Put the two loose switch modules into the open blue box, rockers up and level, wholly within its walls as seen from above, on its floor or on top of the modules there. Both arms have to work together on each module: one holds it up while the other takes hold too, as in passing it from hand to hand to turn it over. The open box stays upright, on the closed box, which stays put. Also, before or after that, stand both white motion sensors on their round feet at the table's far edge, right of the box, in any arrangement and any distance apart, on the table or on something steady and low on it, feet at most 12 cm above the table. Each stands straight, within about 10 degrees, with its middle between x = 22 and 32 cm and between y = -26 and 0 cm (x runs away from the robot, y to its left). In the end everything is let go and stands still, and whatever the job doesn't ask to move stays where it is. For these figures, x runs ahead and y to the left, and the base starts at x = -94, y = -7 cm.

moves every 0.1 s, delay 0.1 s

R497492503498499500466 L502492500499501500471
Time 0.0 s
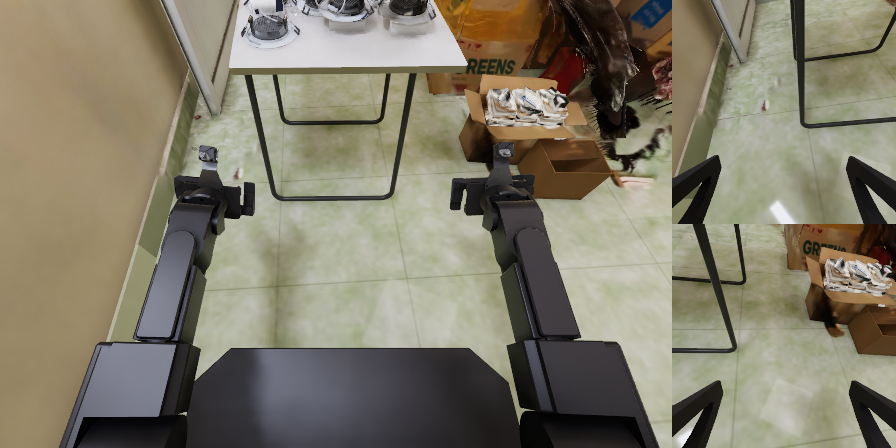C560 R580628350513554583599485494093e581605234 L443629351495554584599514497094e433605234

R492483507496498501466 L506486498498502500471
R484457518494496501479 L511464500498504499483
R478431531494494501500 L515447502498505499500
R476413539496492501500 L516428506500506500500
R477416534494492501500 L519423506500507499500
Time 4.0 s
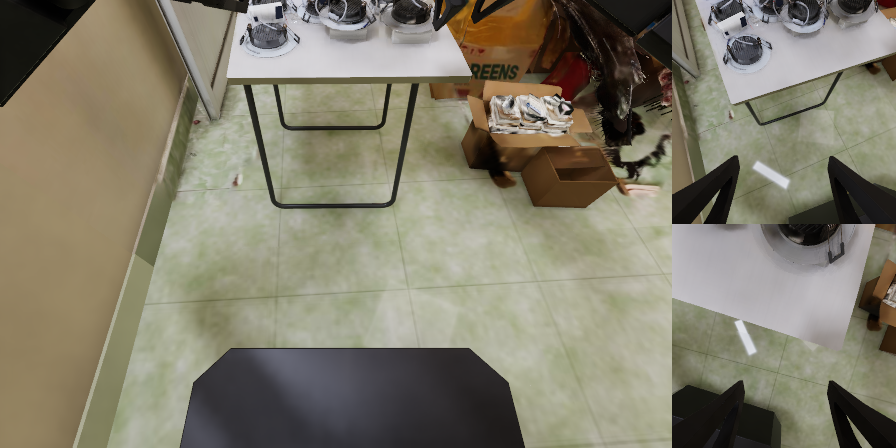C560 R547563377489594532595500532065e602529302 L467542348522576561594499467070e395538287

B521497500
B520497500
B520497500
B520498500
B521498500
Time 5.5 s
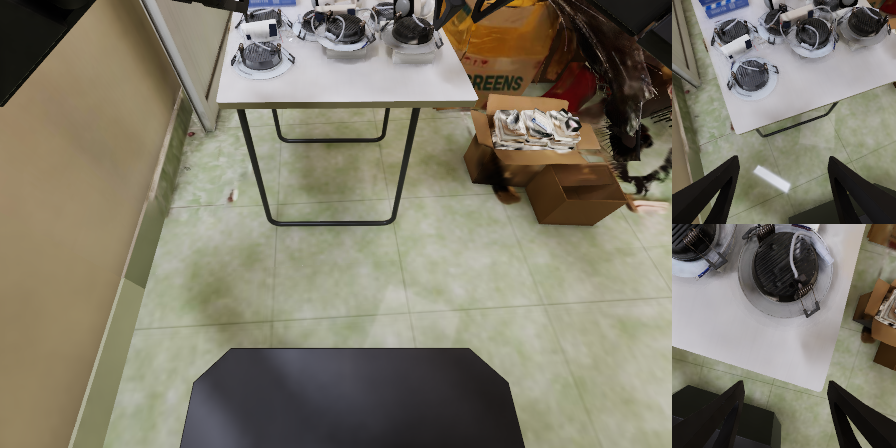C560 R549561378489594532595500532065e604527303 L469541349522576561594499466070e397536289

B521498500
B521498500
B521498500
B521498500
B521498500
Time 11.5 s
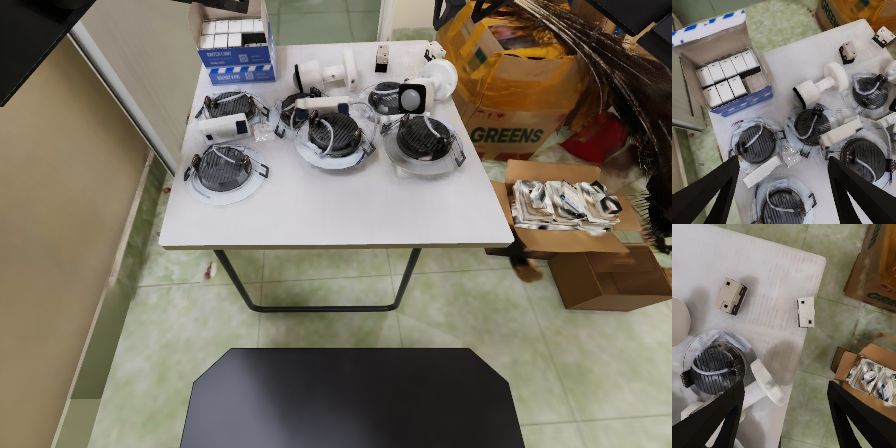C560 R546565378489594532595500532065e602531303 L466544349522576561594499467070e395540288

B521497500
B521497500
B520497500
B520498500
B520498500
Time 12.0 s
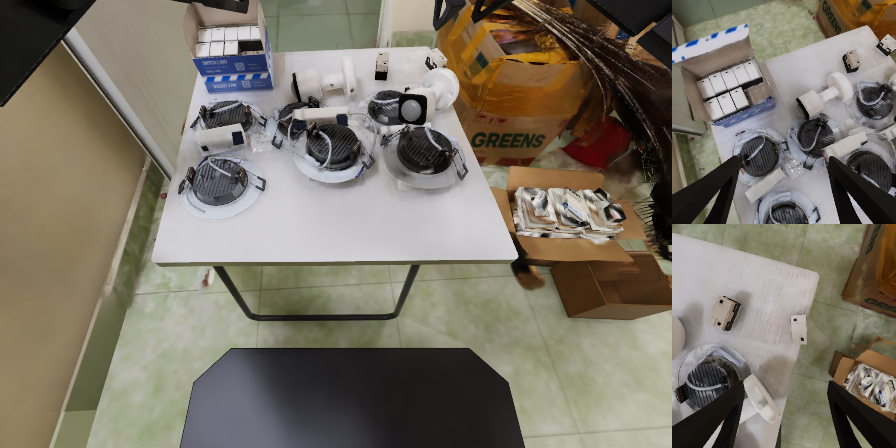C559 R544563379489594532594500533065e600529305 L464542350521576561595499468070e393538289

B521498500
B521498500
B516498500
B511498500
B506499500
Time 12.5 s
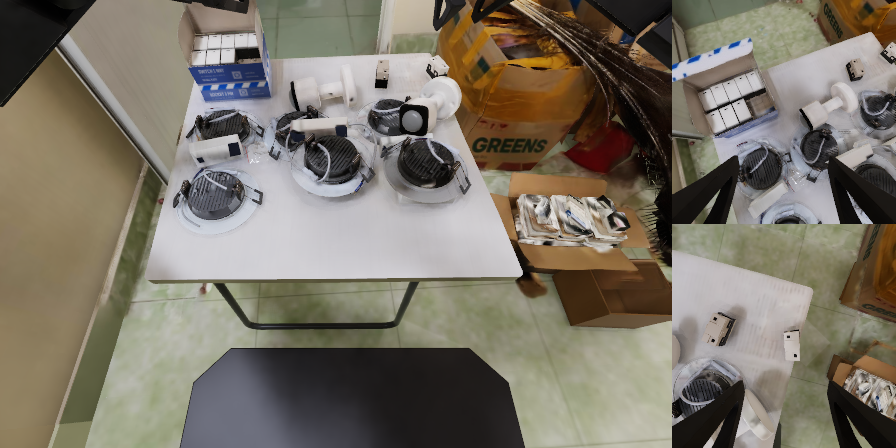C560 R547563378489594532595500531065e602529302 L467543350522576560594499466070e395538289

hold
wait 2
R499504502
R499508503
R495520507499499500500
R489531509e489498506
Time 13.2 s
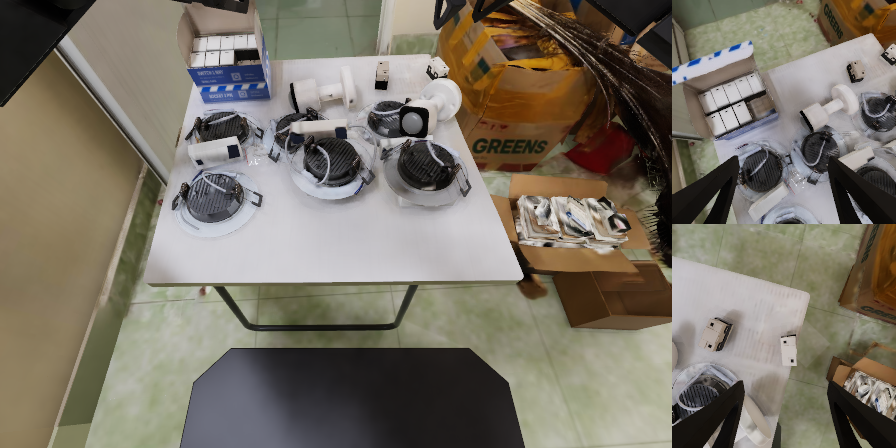C560 R544570380488593534595501532065e597534303 L463547348522576561594499467070e392543288

R486538509498498500500e485499508
R483540507498496497500
R491523508499499499500
R502520505
R505516501
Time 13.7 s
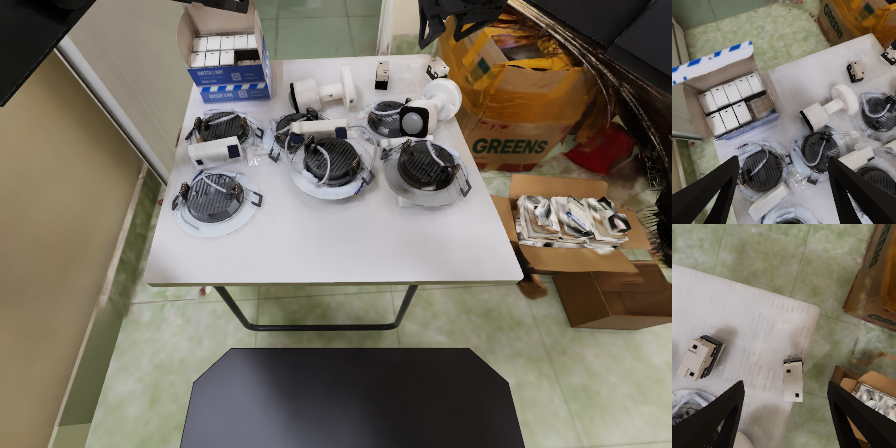C560 R543579385488593534594500533065e594534305 L463547348522576561594499467070e392543288

R502514498
R497512496
R497512496
R497512496
R497512496
R498509497
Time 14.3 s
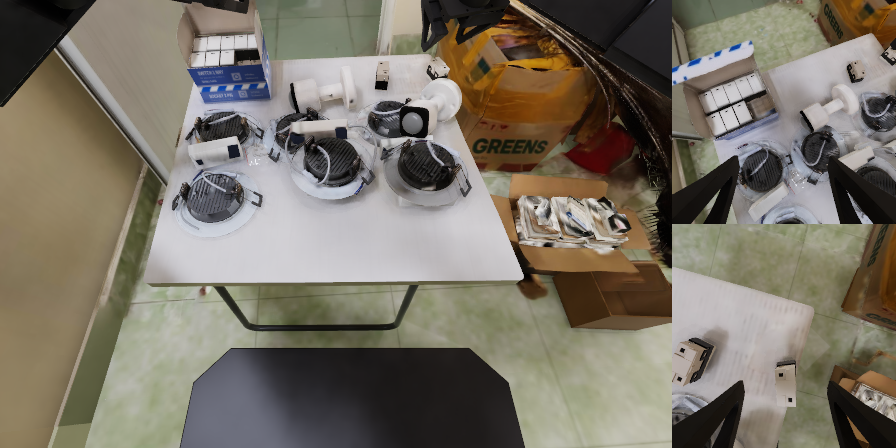C560 R543581384489594533594500533065e594534305 L463547348522576561594499467070e392543288

R499504499
hold
hold
R498500500
R498501500
R498500500
R498500500
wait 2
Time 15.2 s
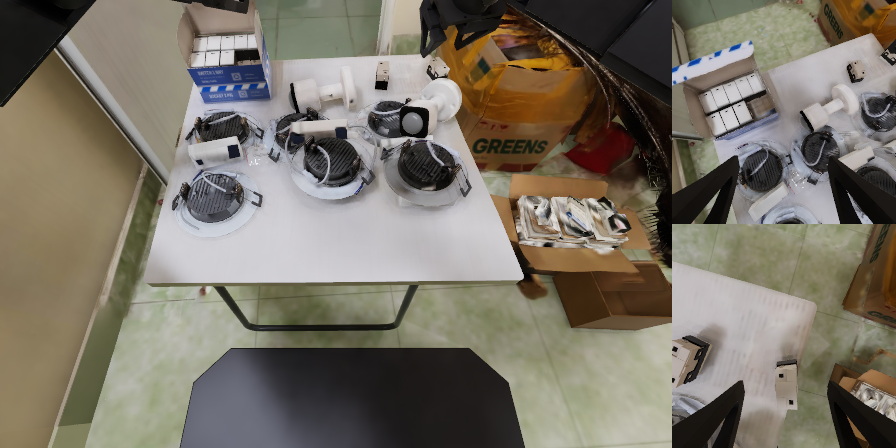C560 R543582384489594532594500533065e594535305 L463547348522576561594499467070e392543288

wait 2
R500503500
R499506500
R500513499 Le495484500
R500518499 Le494480499
R501521498 L494497501502499503500
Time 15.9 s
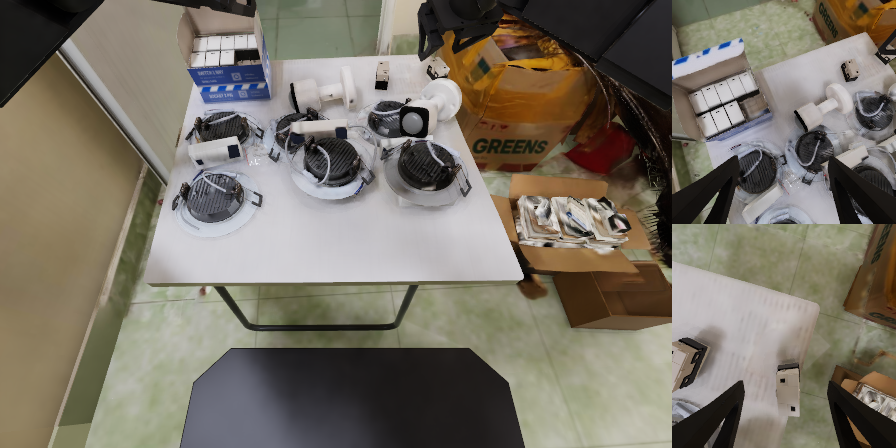C560 R543586384488594533594500533065e594537305 L465549348523577559594499465070e392540288

R501521499 L495497501
R500515499e498500501 L501500499e495481499
R500510500e498497501 Le494476499
R502502500 L496499500
R502496503
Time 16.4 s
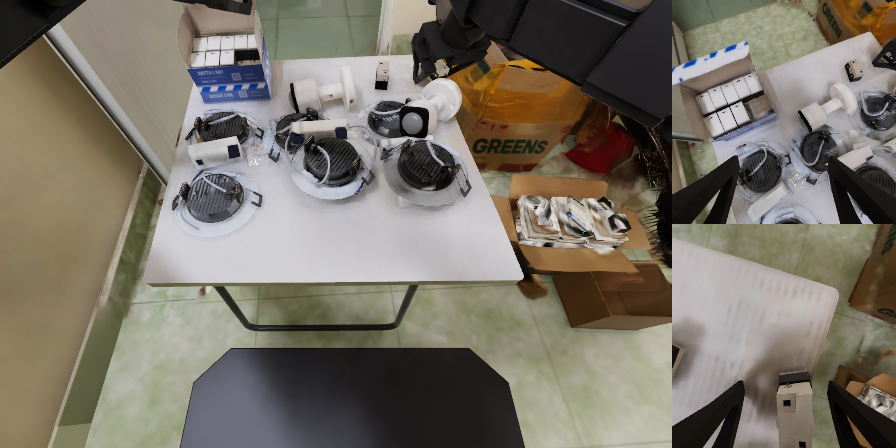C560 R543595383489595531594500534065e593539305 L464547348522576561594500466070e390534288

R501494503501501500460 L501502500
R501494503501501500460
R500494502501501500460 L500502499
R500494502501501501468
R499495501501500501481
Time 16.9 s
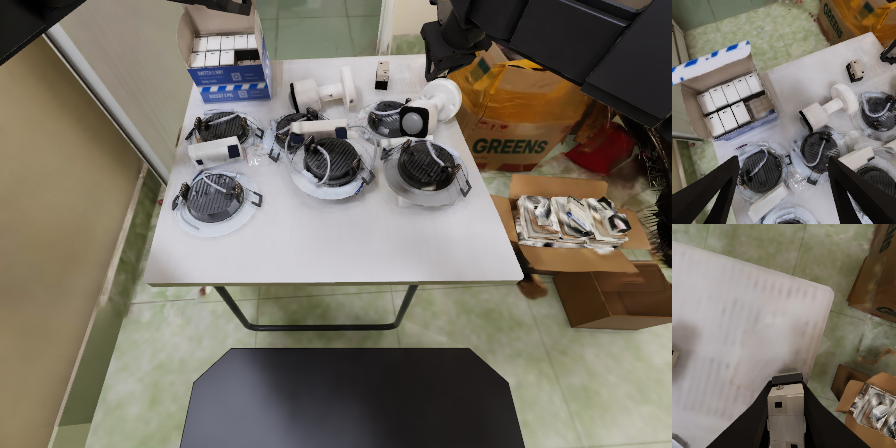C560 R543594383489594531595500532020e593539305 L464547348522576561594500466070e389533288

R499496501501500500481
R500497500501500500480
R500490501
R500483500
R499469501503499503490 L501499501
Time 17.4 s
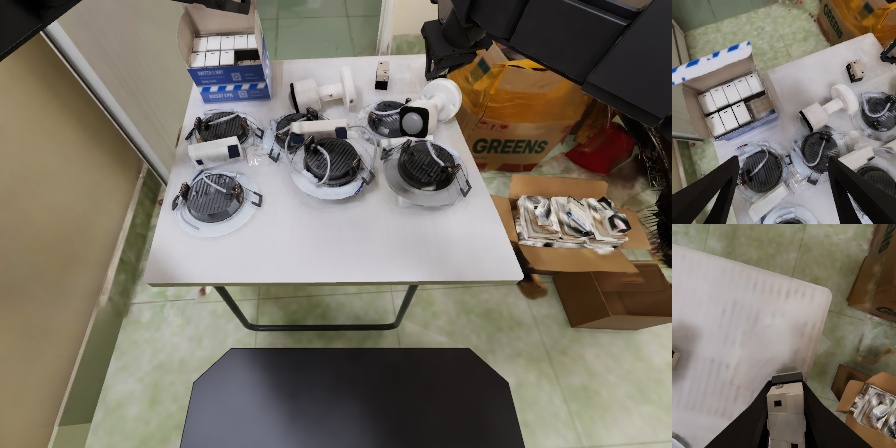C560 R542592383489594531595500533021e595538304 L464547348522576561594500466070e389532288

R497458501506499506490 L501499501499499499500e498482500
R499455501511499513490 L511495505496499492505e503483505
R504458501515499518490 L515488510494499489505
R494466496516497521490 L525484517490497482500
R478476491515494523490 L533481522487496476500
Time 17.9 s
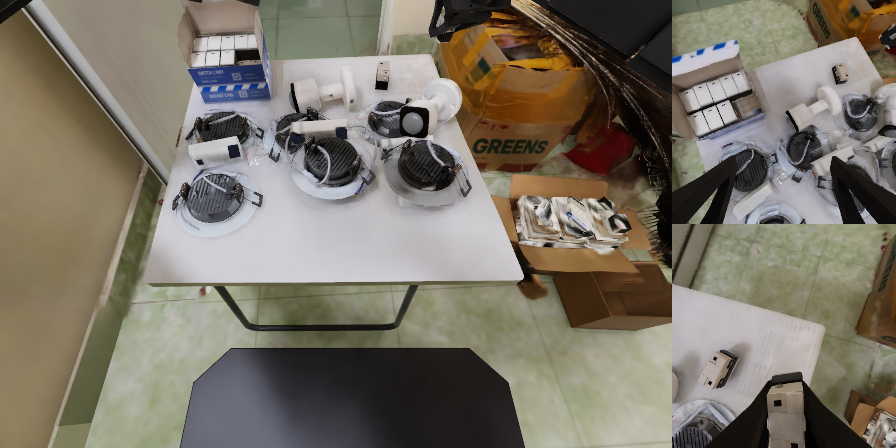C560 R540571386468580550592515536021e600538301 L469544350533578554593482468074e391529290

R460481487514491523490 L531481523485495475500
R456475488515491524490 L520485525484493476500e521509516
R462468490516492524490 L516485526483492476500e519507513
R467469491516493524490 L513482527484490477500
R464471490515493525490e489535494 L519478525485492475500
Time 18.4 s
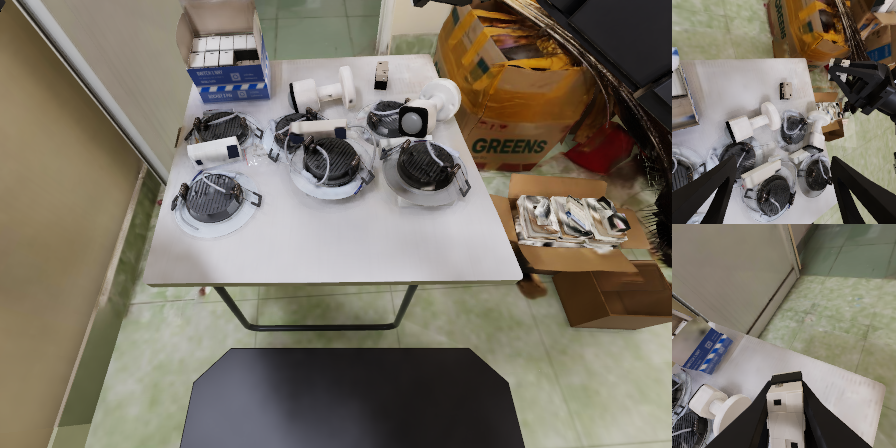C560 R523555384434542563575536555020e603549296 L480535359560570538579439488074e402534298

R460471489514492525490e481536498 L521481524484494475500
R456468488515491526490 L519486524482493475500
R459467490515492526490 L517487525482492475500
R470470495514495525490 L518487522484494476500
R477475500512496524490 L518489521484494477500
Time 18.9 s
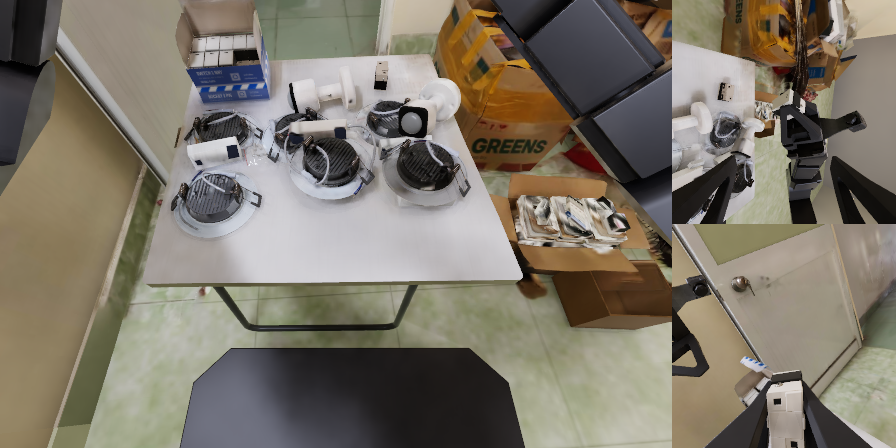C560 R502534378418487556546543578021e593561297 L489524368581549531547413514074e414540304

R481480501511497522490 L503495518487494483500
R482481503511497521490 L489500516491494489500
R497492507507500514490 L487505511494495495500
R513503515503504507490 L493507506496497497500
R517505512501503503490 L498507503
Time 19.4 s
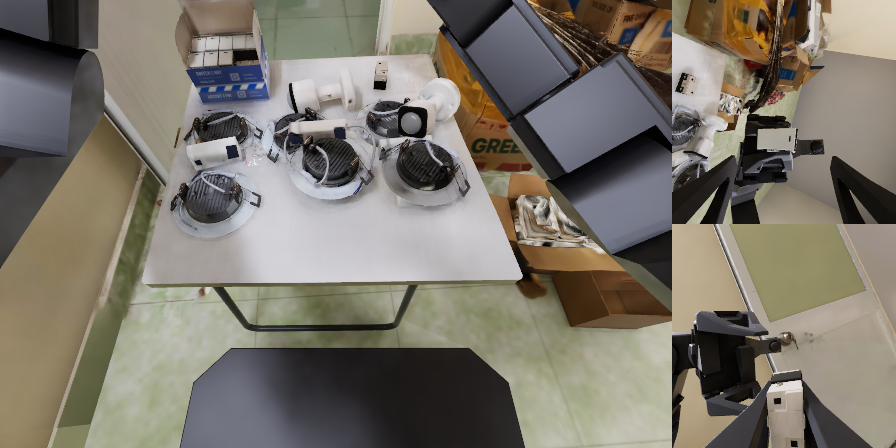C560 R495522376424452544529537588021e581566300 L488521373586539532532409527074e420543306

R512508510498503500490e501506497 L499506502
R508506506e500505497 L500506502
R506505503 L500506502
R504508501 L500505501
R504508501 L500503501
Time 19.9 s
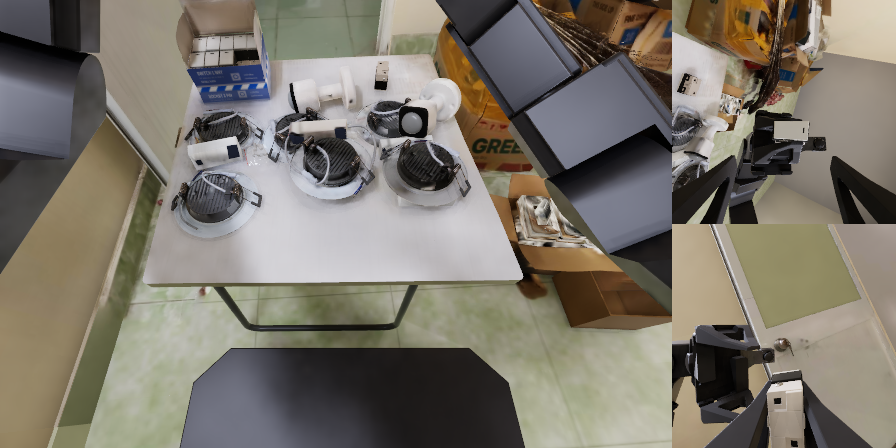C560 R498523379426452547531537587021e581566300 L488522374586539532531409528074e420544306

R502505501
R501502501
hold
hold
L507502500
L513503502
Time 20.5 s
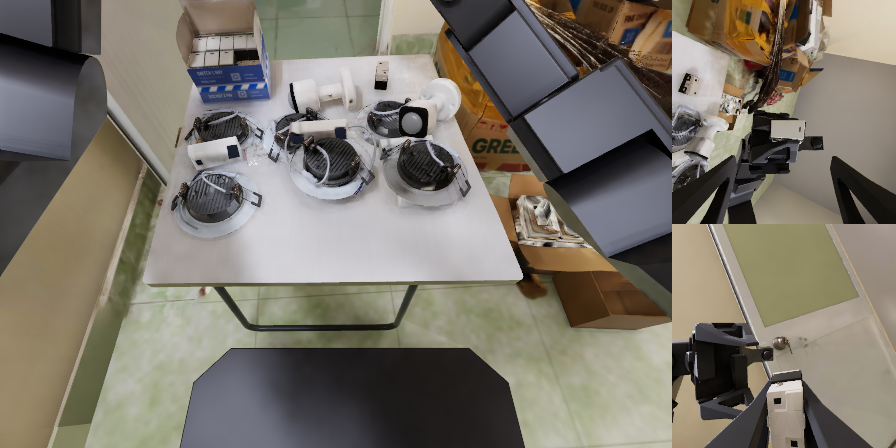C560 R498524379426453547531538587021e581567299 L488523375586539533530409529074e423545307

L533505501500504499500
L549506500500505499500
L543508502499503500500
L529509504
L503510509500498502500
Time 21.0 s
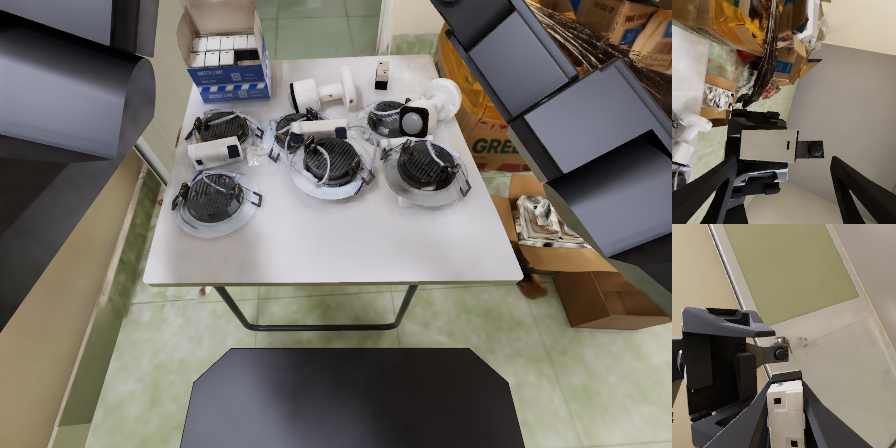C560 R499524379426452548532538587021e581567299 L504524375589537528529408527074e431546309

L490510510500496502500
L491507506500497502460
L494504503500498501460
L495502503500499501460
L495501502501499501460
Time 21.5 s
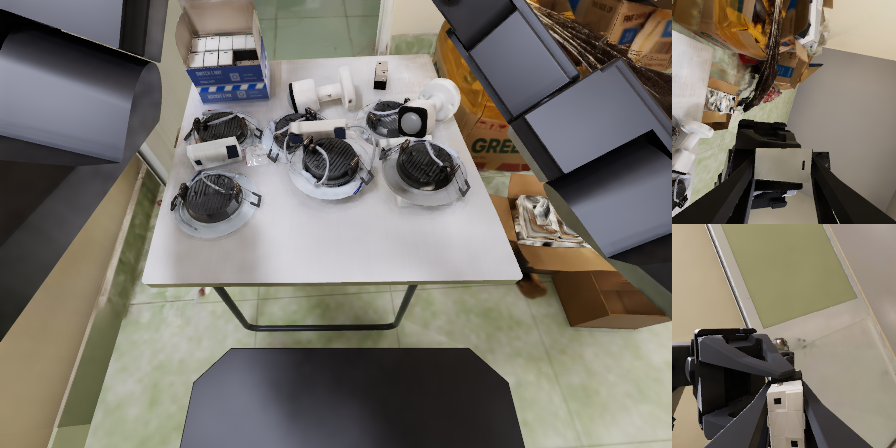C560 R499524379426452548532538587021e581567299 L503527377588537530529409529042e432546309

L495501502501499502460
L495501502501499502460
L495500502
L496499502
R500499499500500500540 L496500502
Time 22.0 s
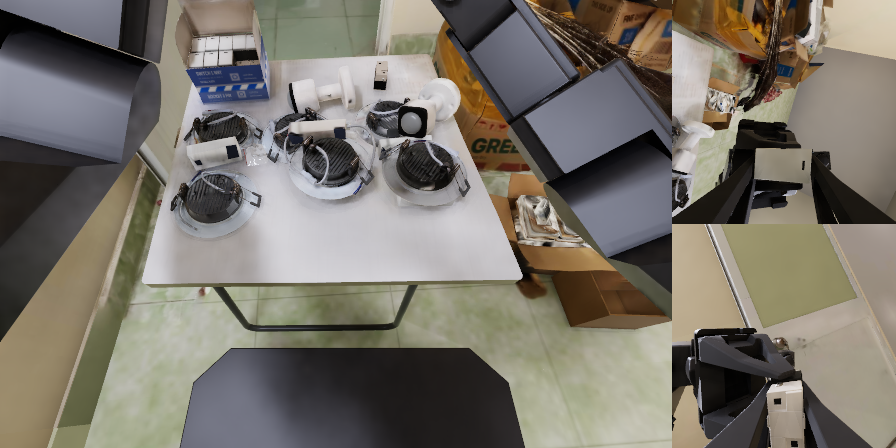C560 R499524379426453548532538587021e581567299 L503527377588538530529409529042e431546309

R500499499500500500540 L496500502
R501499500500500500535 L497500501
R500499500500500500514 L505498498
L508498497
L506499498
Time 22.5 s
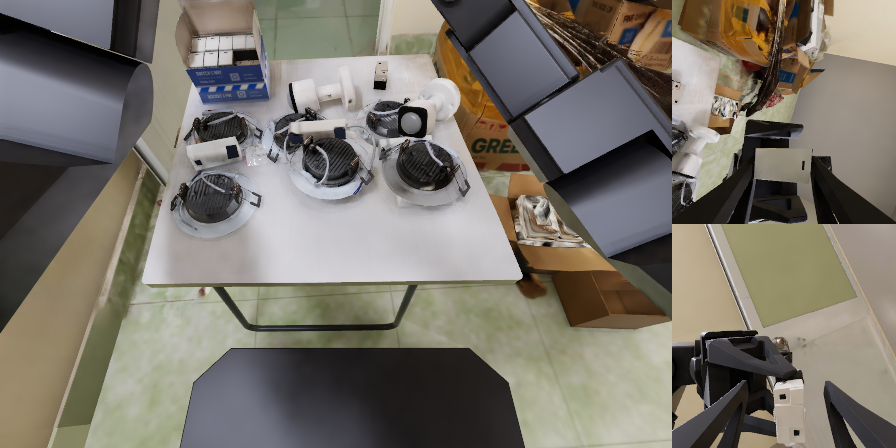C560 R499524379426453548532538587059e581567299 L500527379586539533530409529041e430546309

L506499498
L505499498
R506503497 L503499499
R512506494
R530518492499503497500 L499500499500500501490
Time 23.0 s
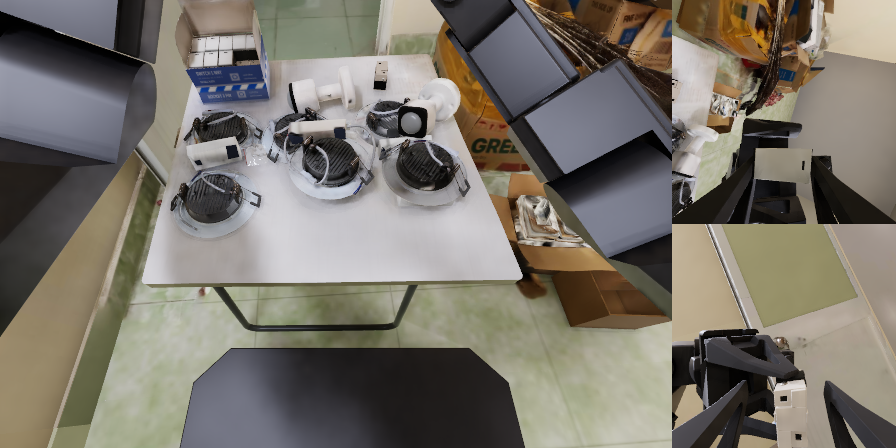C560 R499525378425453547531538587059e584568297 L501527378587539532530409529041e429546309

R547528493497505495500 L497501498501500502490
R543527495492508491484 L476507497504497510490
R528522498487509488484 L454512496506494516490
R507511492486506488491 L443515491509494523490
R499510494484506486500 L447516485510496526490
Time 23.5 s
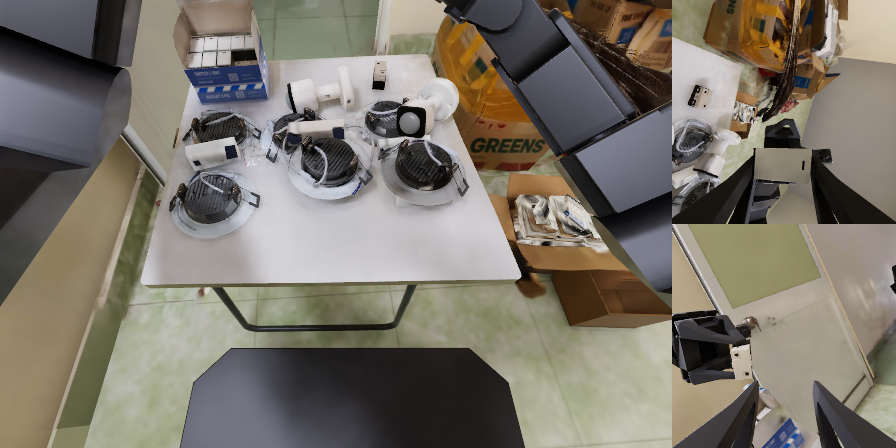C560 R515539379427478565550547572042e595570290 L489533377576553538546415527041e421543306

R494512495483506485500 L457516479511498528490
R492509496483506485500e498490508 L461514477512499528490
R493502498484506484500e494484514 L460515477511500528490
R492497500486506485500 L458516477510499527490
R491500501486506484500 L458517478510499527490e469484480
